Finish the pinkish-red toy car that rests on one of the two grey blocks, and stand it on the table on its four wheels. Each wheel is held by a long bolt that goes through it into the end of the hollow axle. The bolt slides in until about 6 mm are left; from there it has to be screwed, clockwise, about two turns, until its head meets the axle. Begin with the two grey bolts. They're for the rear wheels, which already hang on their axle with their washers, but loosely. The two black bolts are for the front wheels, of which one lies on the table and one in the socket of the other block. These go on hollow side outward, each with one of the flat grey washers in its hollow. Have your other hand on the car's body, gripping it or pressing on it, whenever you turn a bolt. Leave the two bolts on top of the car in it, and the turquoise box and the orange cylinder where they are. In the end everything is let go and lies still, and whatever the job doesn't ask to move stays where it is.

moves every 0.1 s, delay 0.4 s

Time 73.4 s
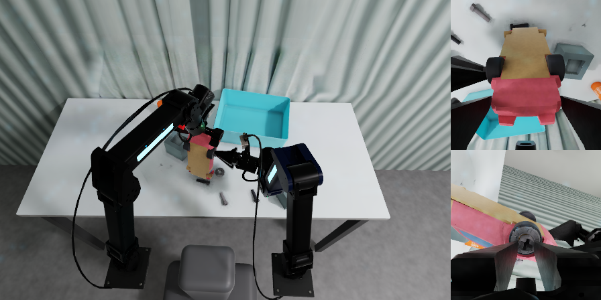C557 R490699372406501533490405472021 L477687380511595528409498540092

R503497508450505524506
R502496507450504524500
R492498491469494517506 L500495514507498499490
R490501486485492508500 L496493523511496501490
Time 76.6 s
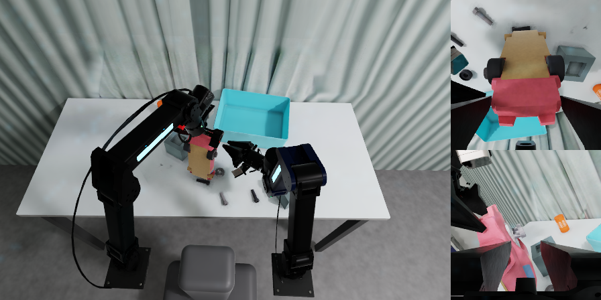C557 R498697381416499554549540577038 L477688379511596526409499541092

R489502486500492500500
R492502489500493500500
R495501493500496500500
R497500497
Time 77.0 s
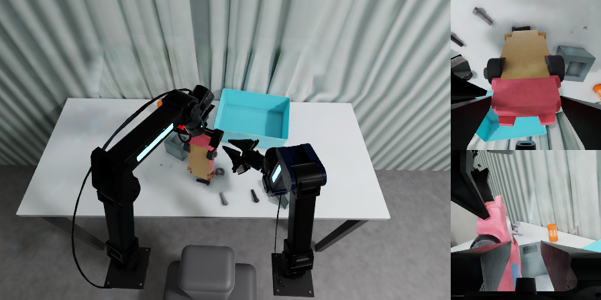C557 R498697381416499554552521583038 L477688379511596526409499541092

R498500498
hold
hold
hold
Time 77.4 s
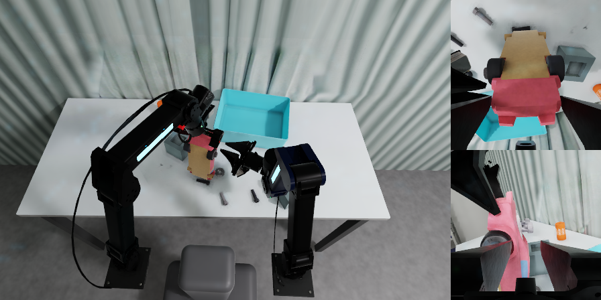C557 R496698378413499549547521585038 L477688379511596526409499541092

hold
R508502492496502498528
R515505485491504497528
R516511479485507494517 L500500500502503499490
R511518475480509491500 L500499499503505498490
R508527471477511487500 L500497498508512497490
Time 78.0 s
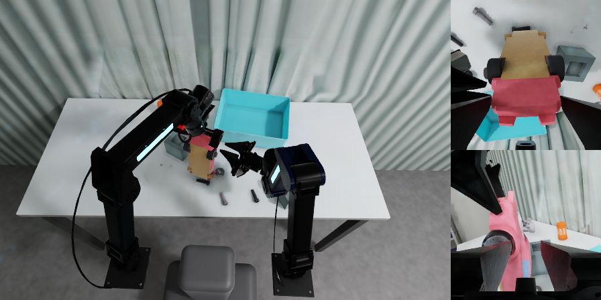C557 R496698377413500548547522585043 L477688379511596526409499541092

R507535469475511485500 L501495498511518495490
R505543469476511482500 L501494498516525493490
R503547469477510481500 L502495499520530492490
R500550473481509478500 L503496499523534493490
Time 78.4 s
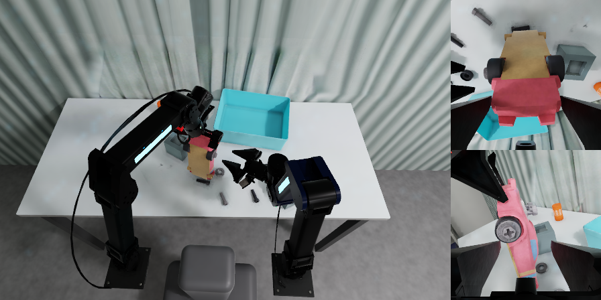C557 R500701368417516554556532576066 L477688378513595528410499544092

R498551476483508477500 L505496500526535493490
R497550478487508474500 L506496499528537494490
R497549479490507473500 L506496499530538494490
R501545478494506471500 L506496498533539496490
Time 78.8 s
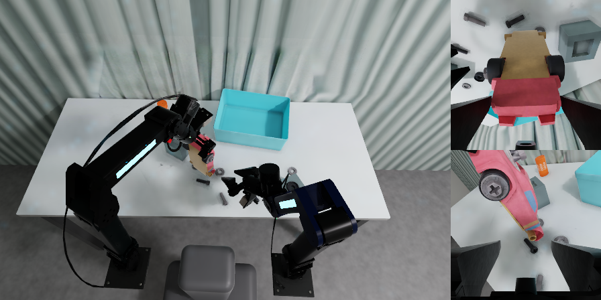C557 R501715357431548554572536559066 L475688375528588538427494568092

R505541476496505470500 L506496497535539497490
R506524486499503480500 L506499495537538498490
R507510495500503491500 L506502494538537498490
R505502501500502498500 L505507494539535499490
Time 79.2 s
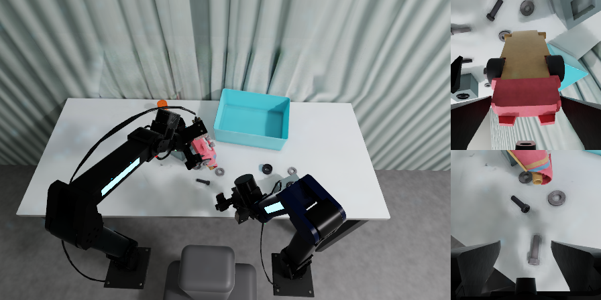C557 R498733347455575548584519550066 L474690374550573546459473587092

R502501500 L505510494540533499490
L505518493539530500490
L505522492538527500490
L504524492535523500490
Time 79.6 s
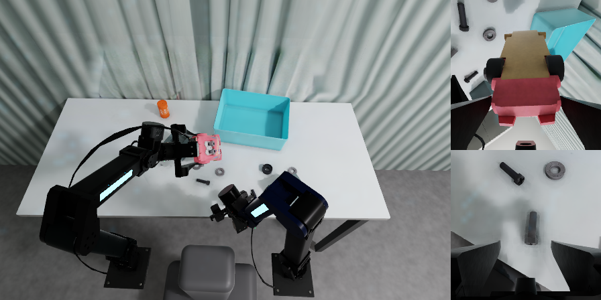C557 R499741342473583548588501548066 L473694372570555545496439579091

L503524493533520499490
L503525493530517498490
L503527493527515498490
L503524493522512498490
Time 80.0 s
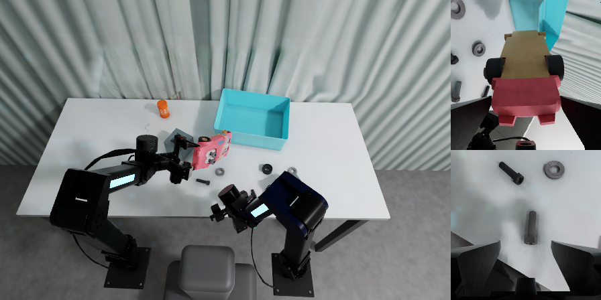C557 R499741342473584548588501548066 L473705371582541541520414546091

L503520493519511498490
L503511493514509498490
L502505492510507498490
L502500492506505498490
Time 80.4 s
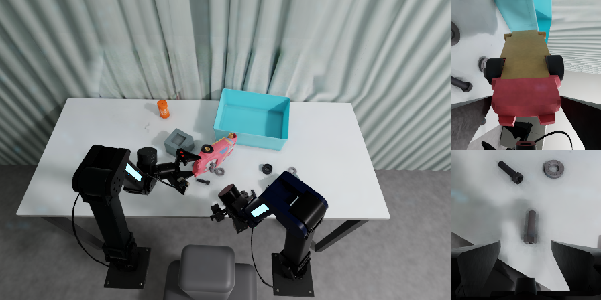C557 R499741342473584548588501548066 L473718370587530538527405515091

L502498492504505498490
L502498492502504498490
L502498492501504498490
L502498492500504498490
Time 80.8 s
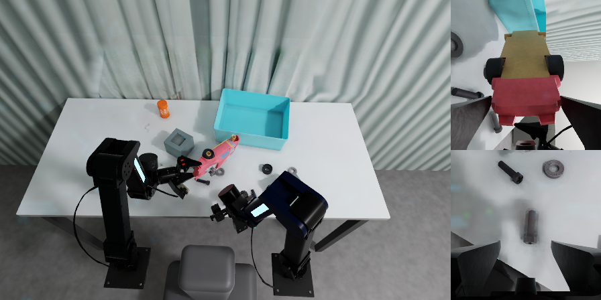C557 R499741342473584548588501547066 L473723370589526537528404500091

L502498492500504498490
L502498494500503498490
L501499496
hold
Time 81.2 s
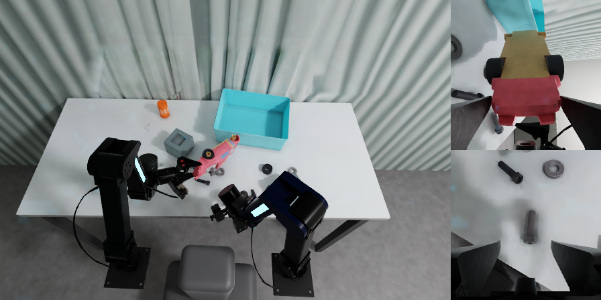C557 R499741342473584548588501547066 L473723370589525537528404498091

hold
hold
hold
R500500500500500500488 L499496500
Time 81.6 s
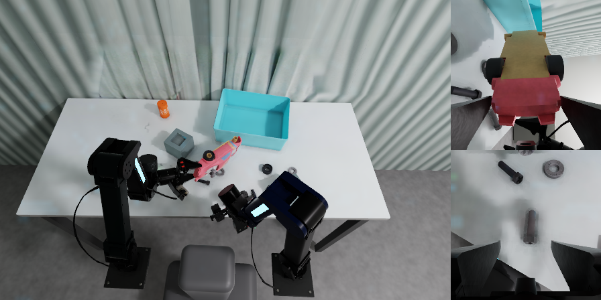C557 R499741342473584548588501547066 L473723369591523535526404496091

R500500500500500500488 L498491501
R500500500500500500493 L496479501500499500490
L495470501500498500490
L490463502500497500490
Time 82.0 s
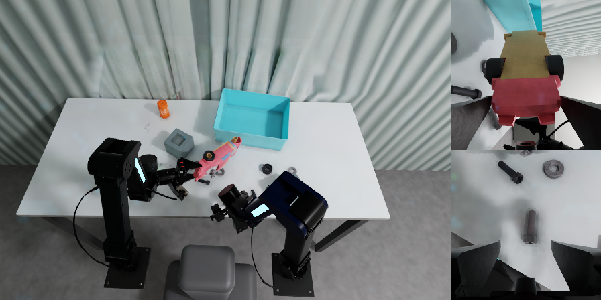C557 R499741342473584548588501547062 L473723368591523535526404497091

L486461503499495500490
L477467504499493501490
L471473505498491501490
R493496514487518508500 L462485508498489501490
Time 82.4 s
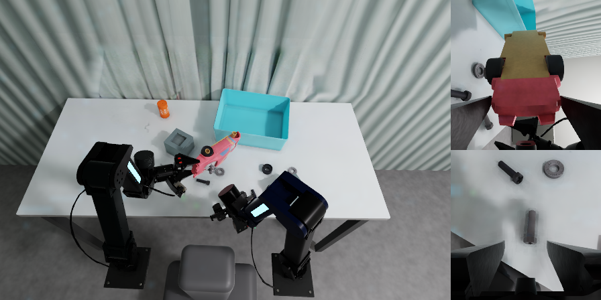C557 R499741342473584548588501547055 L472714369590523536526404496091

R487492529475535517500 L455491510499487500490
R484488535467546522500 L450498512500486500490
R488491528464548521500 L447501512500485501490
R485493528464547518500 L451503511501487501490
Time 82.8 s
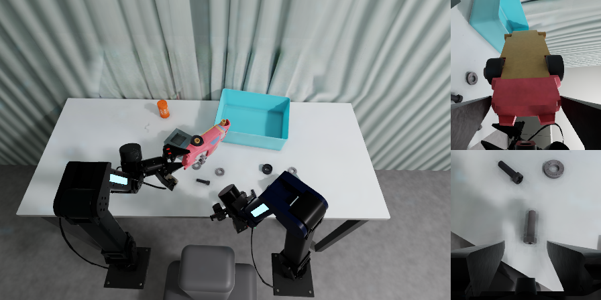C557 R499741343474584547589503545055 L462702371586523545526404498091

R480495531466545516500 L456504510501489501490
R473502534468542514500 L471502507501493500490
R469508535470540512500 L482500505501496500490
R469515533470538510500 L493498502
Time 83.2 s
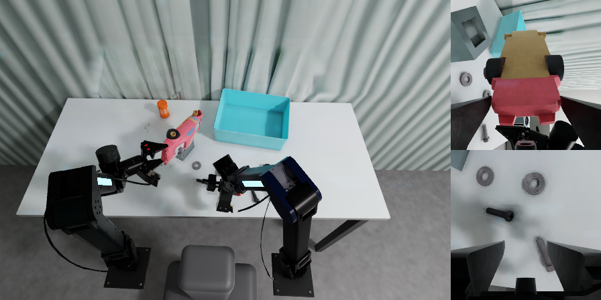C557 R492735359473592529594532487055 L442701375575524561526404505091

R471517532470538509500 L497497501
R475521527469538507500 L501498501
R477522524469538506500 L501498501
R487515510479525504500 L501498501
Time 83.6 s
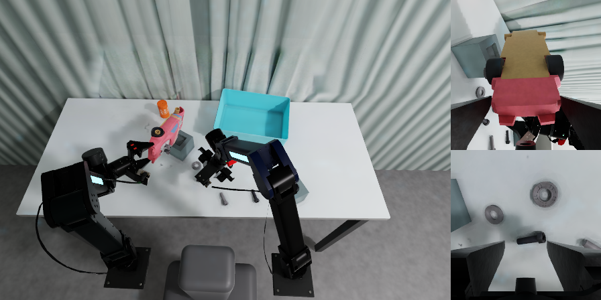C557 R480736378467594509562529427055 L431703377568524569526404507091

R495507498489512502500 L501497501
R497500496496503501500
R496499499
R496500499
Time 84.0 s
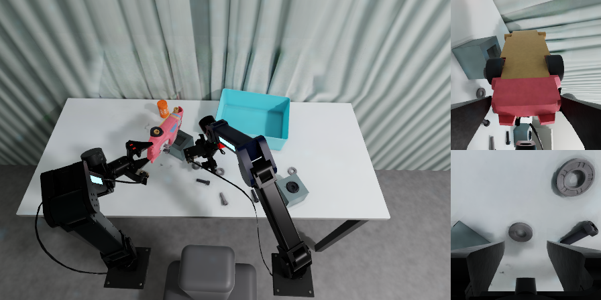C557 R473744389462592495523504403055 L431703377569523569526404507091

R497501498
R497501498
R498501499
hold
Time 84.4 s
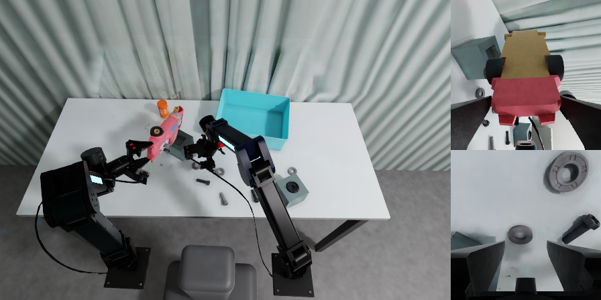C557 R472744389461592493520501402055 L431702377569523569526404506091

hold
hold
hold
R495504501500502500500
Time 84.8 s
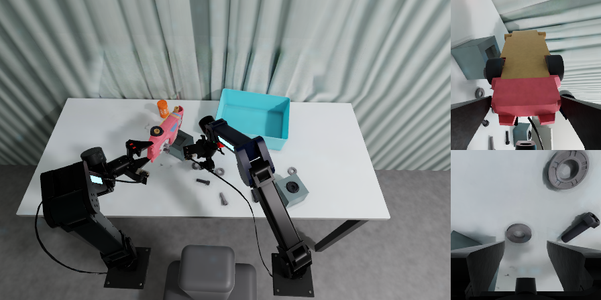C557 R472744388461592492520501402055 L431702377569523569526404506091

R490507502500503500500
R489509502500504500500
R490507502501503500500
R494504503
R498505504
R500507503
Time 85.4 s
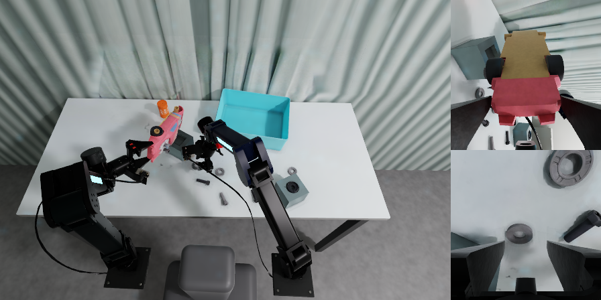C557 R470746388461592492518500402055 L431702377569523569526404506091

R501509502
R501509502
R501508502
R501505502
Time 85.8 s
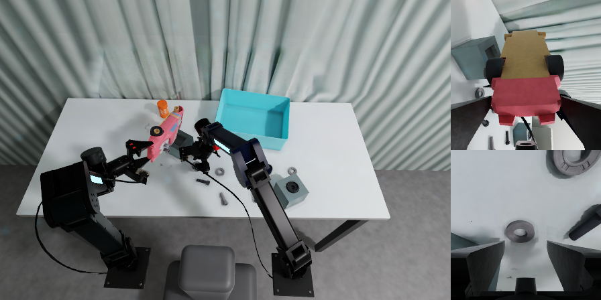C557 R467748388460591493516500401055 L431702377569523569526404506091

R501502502
R501501502
R501501502
R501501502
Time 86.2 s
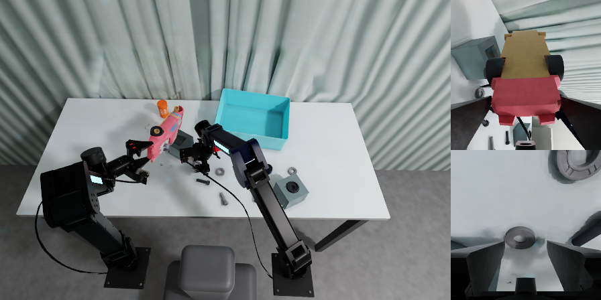C557 R467751388460591493516500401055 L431702377569523569526404506091

hold
hold
hold
hold
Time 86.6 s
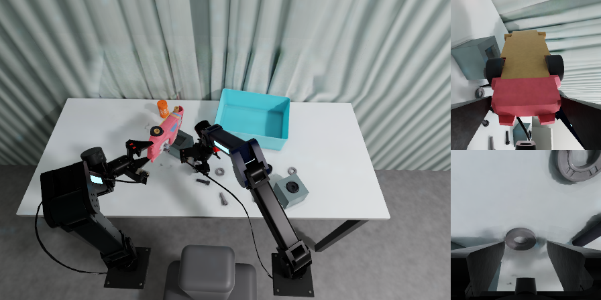C557 R467751388460592494516500401055 L431702377569523569526404506091

R500500500500501500460
R500500500500501500460
R500499500500501500460
R500499501500500500464
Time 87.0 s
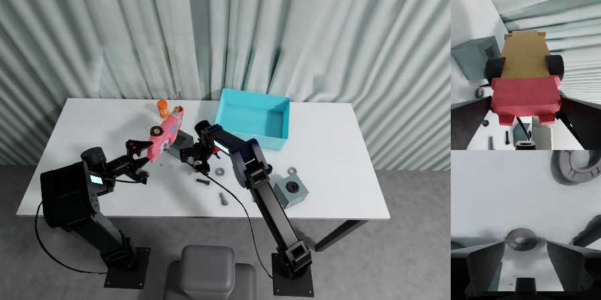C557 R468751389460592494516501401055 L431702377569523569526404506091

R500499501500500500464
R500499500500500500464
R501490499
R501479499
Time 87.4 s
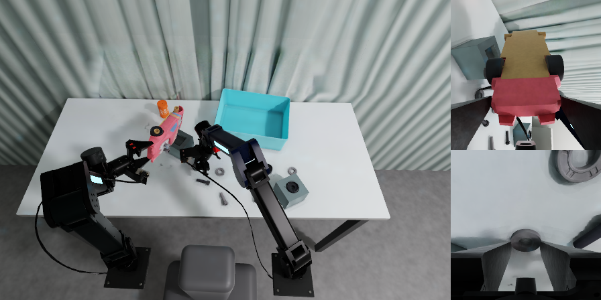C557 R468751388460592494515500401037 L431702377569523569526404506091

R507468500501498500490
R514463501501497501490
R524467500500495500490
R529471497500494500490
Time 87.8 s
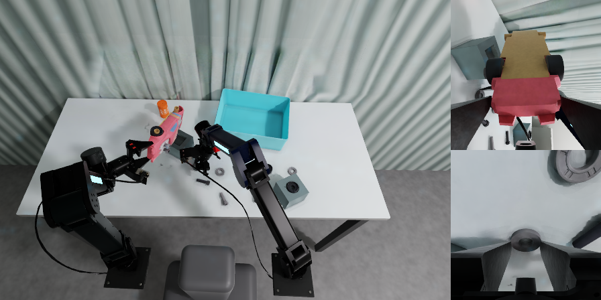C557 R468750388461592494515500401037 L431702377569523569526404506091

R526476495500493501490
R526476494500493502490 L503500499
R528477492500492502490 L506500498500501500490
R532476491500492502490 L508500497500502500490
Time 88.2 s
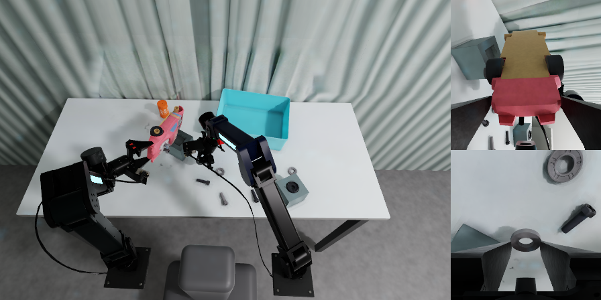C557 R474738389461592494518501402037 L431702377569523569526404506091

R522483494500493502490 L505500499
R521483492500493502490 L512499497500503500490
R524481488500492502490 L520499495500505500490
R529476487500492503490 L525499494499507500490
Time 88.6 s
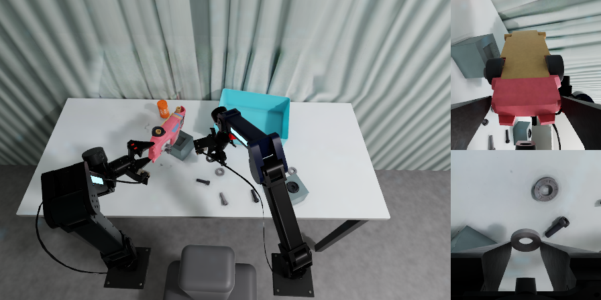C557 R486729387462592491527502404037 L433702377570523567527404505091

R521481492500494503490 L516499496499504500490
R520483488500494503490 L518499496499505500490
R523482483500493503490 L525499494499507500490
R527477481500492504490 L533499492499509500490
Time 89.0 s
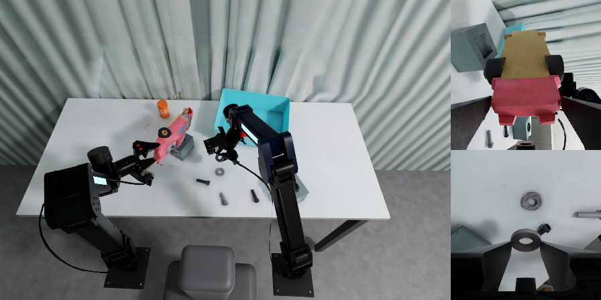C557 R494724384462592489534502406037 L439701375574523563527404503091

R520482488500494503490 L522500496499505500490
R515482487500492504490 L522503497499505501490
R514479484500490505490 L527507496500506501490
R513478485500491505490 L528507495499507501490
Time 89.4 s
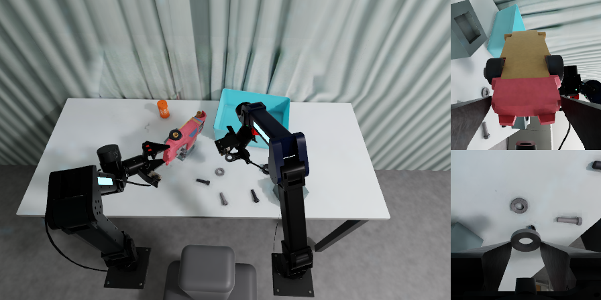C557 R505717380461591486541504409037 L450700372582522553527404500091

R500479490501489506490 L525514496500506500490
R486479493501486507490 L524521498500505501490
R485483495501489506490 L517518499500503501490
R478488496500490506490 L510518500500501501490
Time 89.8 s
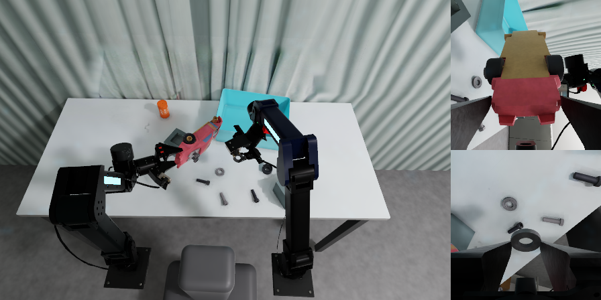C557 R511712376459590484549507413037 L459701370586523545527404498091

R470490501500489506490 L507523502501500500490
R462488503500488507490 L509529500500501501490
R463491499500488506490 L507525501
R469494496499490505490 L504520502501500501490
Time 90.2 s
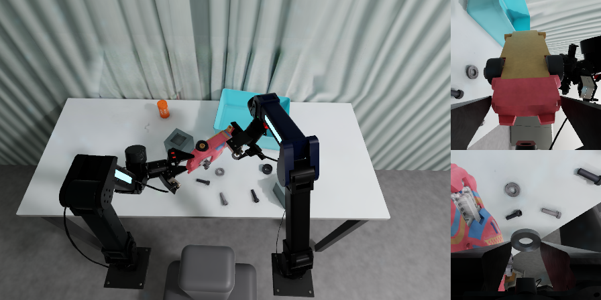C557 R507705375456588481560513421037 L468707368590523538526404496091

R476496496499493504490 L501517503
R481497496499494504490 L501515502
R487497497499496503490 L501510502
R490500497498497502490 L500507502
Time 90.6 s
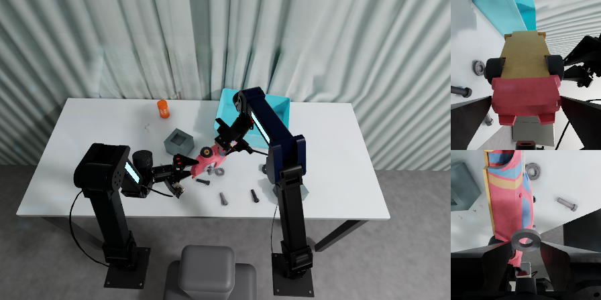C557 R494702377454586476570519431037 L471716368591523534526404496091

R491502497498498502490 L499506502
R491503496498498502490 L499506502
R492502497 L499506502
R492502498499498502490 L499506502
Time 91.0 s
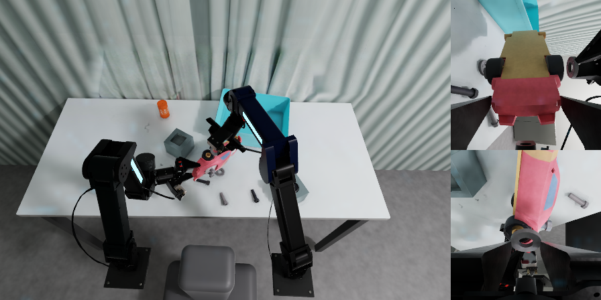C557 R488702377453584474574522437037 L472720368591523534526404494091

R492502498 L498507501
R492502497499498502490 L498506501
R495501498 L498505501
R497499498 L498504502
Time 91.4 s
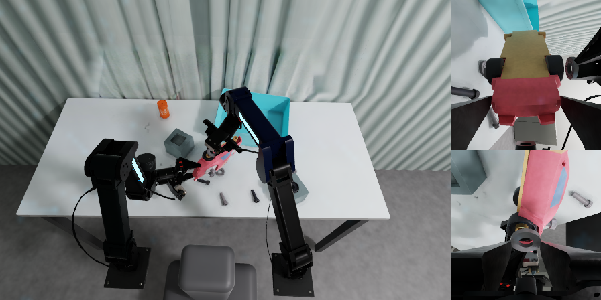C557 R485704377453584472575522438037 L473721368591523534526404494091

R499499498 L498504502
R499498498 L498503501
R499498498 L498503501
R499498498 L499503501
